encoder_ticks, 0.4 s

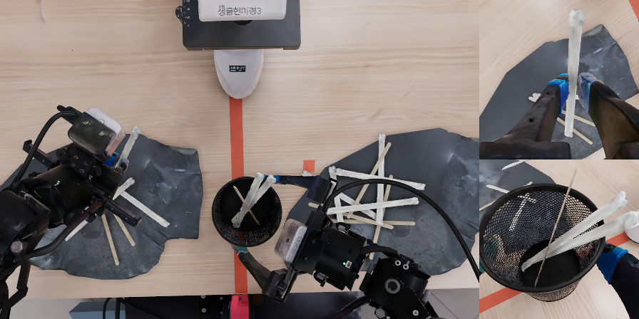R joints -5 35 -31 88 10 31 6, 234 -21 128, 41 82 -40, 89 -45 0, 87. L joints -26 -48 43 91 -54 -7 57, 307 155 121, 30 -29 -91, -58 -81 7, 8. Camera 299 -10 706, 1 0 -100, -4 -100 0
1993,2441,1691,3053,2165,2406,2111,87,1756,1506,2540,3082,1432,1967,2692,8

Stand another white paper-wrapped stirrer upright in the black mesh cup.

1993,2441,1691,3053,2165,2406,2111,46,1891,1392,2428,3336,1353,2035,2525,4
